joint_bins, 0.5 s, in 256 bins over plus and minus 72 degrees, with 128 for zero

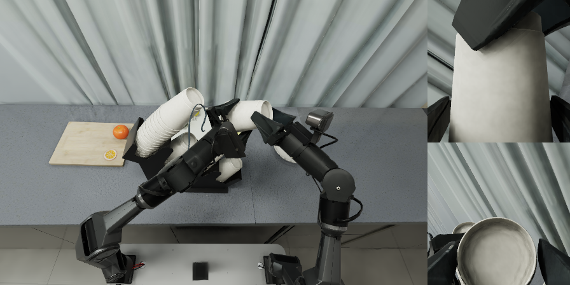R joints -7 67 -93 72 49 -24, 274 -155 482, 75 65 11, 62 -63 -46, 64. L joints -64 97 -119 44 31 16, 293 -106 447, 76 -65 2, -37 -46 -81, 81. Camera -82 -27 883, 56 -2 -83, 1 -100 3

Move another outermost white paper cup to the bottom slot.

128 128 128 129 128 128 141 128 128 128 128 128 128 185
